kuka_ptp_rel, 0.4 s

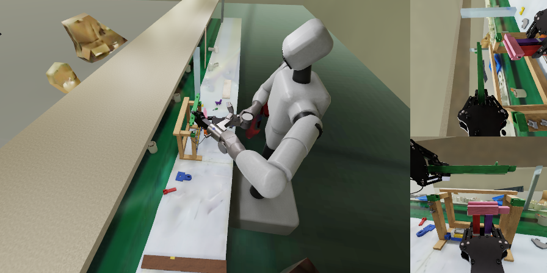R joints 12 39 -68 -110 23 -8 -57, 431 -72 144, 98 19 -1, 19 -98 1, 49. L joints -92 58 124 -121 6 22 30, 475 48 296, 74 -67 0, 0 0 -100, 17. Camera 303 798 906, 10 -70 -71, -99 -15 0

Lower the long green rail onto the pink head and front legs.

R: PTP_REL {A1 -0.22, A2 -7.16, A3 5.51, A4 4.75, A5 -0.47, A6 3.78, A7 -2.03}
R: GRIP(6.8)
L: GRIP(0.0)
